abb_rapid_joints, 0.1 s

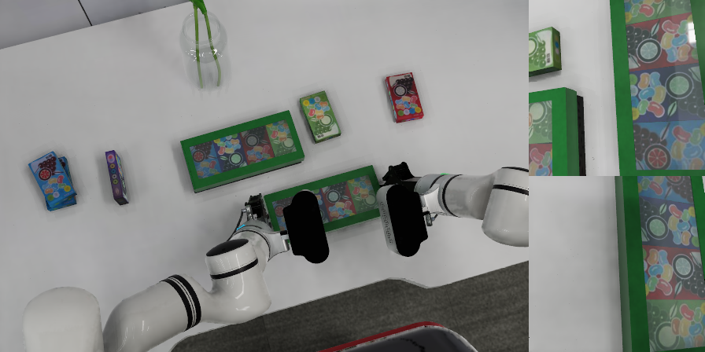R joints 26 87 -152 -76 -141 -30 148, 336 -210 17, 34 20 -92, 94 -1 34, 10. L joints -56 -119 157 59 149 45 -175, 339 0 18, 33 -20 -92, -94 0 -34, 9. Camera 130 57 1077, 26 -7 -96, -27 -96 0
T_ROB_R: MoveAbsJ [25.9,87.3,-152.2,-76.3,-140.8,-29.8,147.6], vmax, fine, tool0;
T_ROB_R: g_MoveTo 10.2;
T_ROB_L: MoveAbsJ [-56.1,-118.5,157.4,59.1,149.4,45.0,-174.8], vmax, fine, tool0;
T_ROB_L: g_MoveTo 9.4;

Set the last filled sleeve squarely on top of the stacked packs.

T_ROB_R: MoveAbsJ [26.0,87.4,-152.1,-76.5,-140.8,-29.5,147.5], vmax, fine, tool0;
T_ROB_R: g_MoveTo 9.6;
T_ROB_L: MoveAbsJ [-56.1,-118.6,157.3,59.4,149.5,44.8,-174.8], vmax, fine, tool0;
T_ROB_L: g_MoveTo 9.2;
